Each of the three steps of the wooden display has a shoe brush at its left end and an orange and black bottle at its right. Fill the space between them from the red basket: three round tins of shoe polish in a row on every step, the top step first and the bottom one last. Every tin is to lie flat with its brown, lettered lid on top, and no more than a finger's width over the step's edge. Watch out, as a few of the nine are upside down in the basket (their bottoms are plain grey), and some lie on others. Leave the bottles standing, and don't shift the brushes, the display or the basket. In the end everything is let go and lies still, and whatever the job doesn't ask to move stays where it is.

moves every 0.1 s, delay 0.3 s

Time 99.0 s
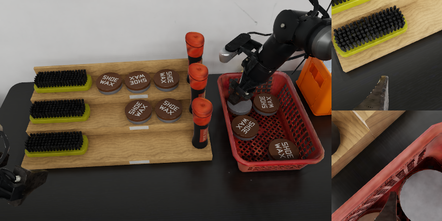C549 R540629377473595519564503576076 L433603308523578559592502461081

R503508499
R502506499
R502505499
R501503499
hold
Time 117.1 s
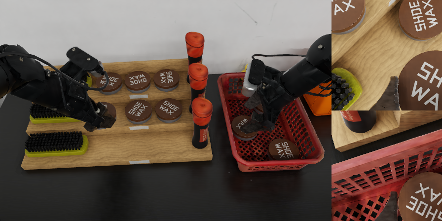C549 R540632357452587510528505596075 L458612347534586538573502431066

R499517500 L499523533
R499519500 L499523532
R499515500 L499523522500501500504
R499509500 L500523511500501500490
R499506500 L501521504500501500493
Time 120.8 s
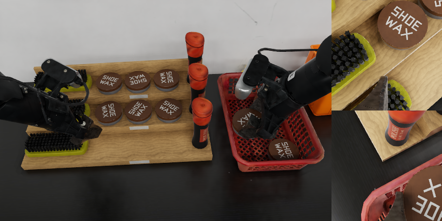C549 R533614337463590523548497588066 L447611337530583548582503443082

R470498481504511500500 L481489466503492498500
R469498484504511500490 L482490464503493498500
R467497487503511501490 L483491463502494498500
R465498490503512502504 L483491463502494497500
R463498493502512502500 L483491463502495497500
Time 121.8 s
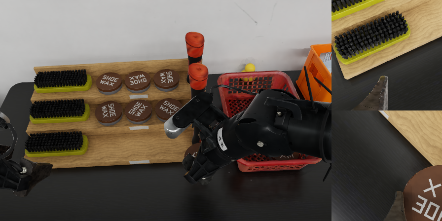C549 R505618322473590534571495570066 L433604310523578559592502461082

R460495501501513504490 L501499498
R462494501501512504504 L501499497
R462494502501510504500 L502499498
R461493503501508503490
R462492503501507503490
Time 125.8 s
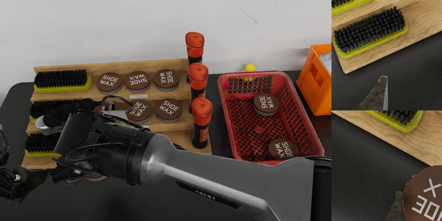C549 R460617321476589540585500552066 L433603309524577559592502461082

R498522534
R498524537500500500504
R497525538
R497520532500499501490
R497521529
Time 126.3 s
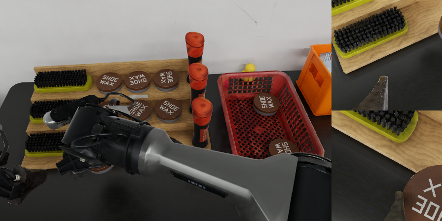C549 R460624330477589540586499552066 L433603309524577559592502461082

R497522527500499501504
R497520518
R498518510499499501490
R498510504
R498506502500500501504
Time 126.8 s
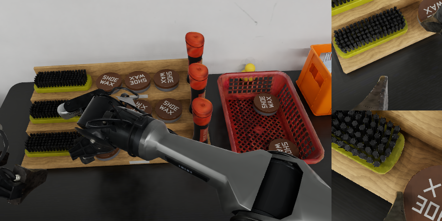C549 R459633342477589539585500552066 L433603309524577559592502461082

R499505501
R499504501500500500490
R500504501
R500504501500500500504
R500504501500500500514
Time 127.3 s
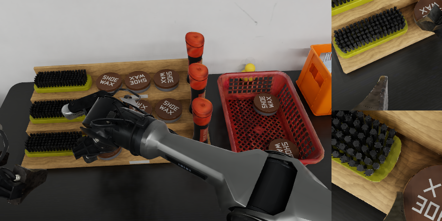C549 R459634343476589539585500552066 L433603309524577559592502461082

R500503501500500500510
R500502501500500500505
R501502500
R501502500
R501503500
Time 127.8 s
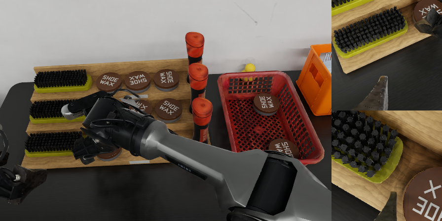C549 R459634343475588539585501553076 L433603309524577559592502461082

R501489500499501500500
R502475499500502500500
R510462496500507502500
R518454493500511504500
R524455493501513505500
R527458493501513505500
R527463493502513504500
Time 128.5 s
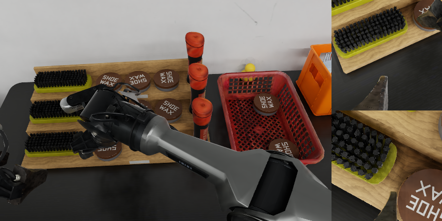C549 R461627343476588541588502547076 L433603309524577559592502461082

R527465494502512505500
R535463495502515505500
R542460495503517506500
R545463497503517505500
R544468500503515504500
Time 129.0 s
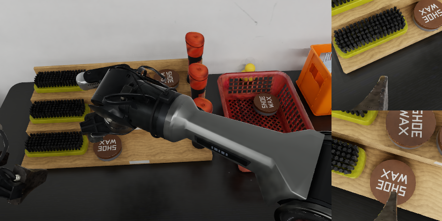C549 R473612340480587546595506530076 L433603309524577559592502461082

R540474502502513504500
R541480504501513503500
R543483505501514502500
R542485505501514502500
R544488506501514501500
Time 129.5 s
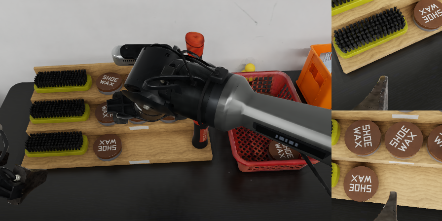C549 R490600340486584552599510510076 L433603309524577559592502461082

R546490507500514501500
R546493508499513500500
R547497510499513500500
R547501512499513499500
R545503512498513499500
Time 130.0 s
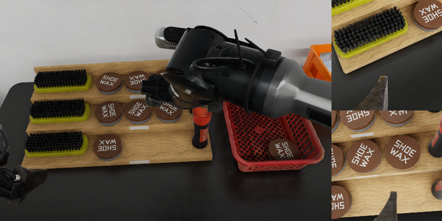C549 R508596344494584555599513491076 L433603309524577559592502461082

R543505514498513500500
R541508515498513500500
R540509515498513500500
R537513516497513501500
R535516518496512501500
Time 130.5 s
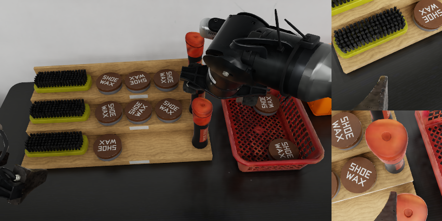C549 R526600350505585552596511473076 L433603309524577559592502461082

R533519518495512500500
R531525518494512500500
R529525519494512501500
R527523520494512501500
R525523521494512502500
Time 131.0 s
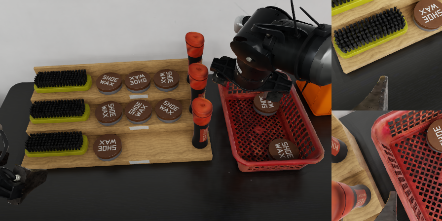C549 R539606357514587547590509458076 L433603309524577559592502461082

R524525521494512501500
R524525519493512501500
R523526518493512501500
R520524516493512501500
R517521513493511501500
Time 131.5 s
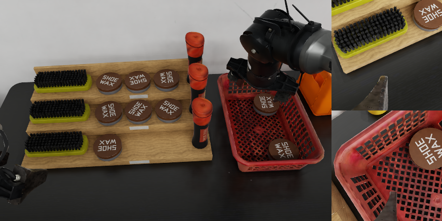C549 R550617367519591538582506444076 L433603309524577559592502461082

R514517510494509501500
R510511505495507501500
R507509504496505501500
R505508503496505501500
R505508503497504501500
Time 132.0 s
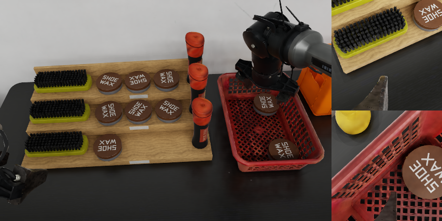C549 R557627374523593528574502433076 L433603309524577559592502461082

R505507502497504501500
R505506502497504501500
R504506502497504501500
R504506501497504501500
R504504500497503500500
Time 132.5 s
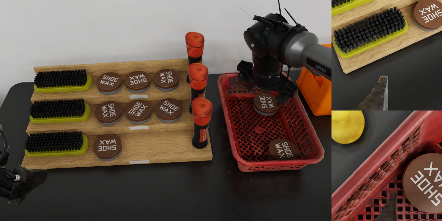C549 R558630376523594525571501430076 L433603309524577559592502461082

R503502499498502500500
R502500498
R501499498
R501499498
R501499498
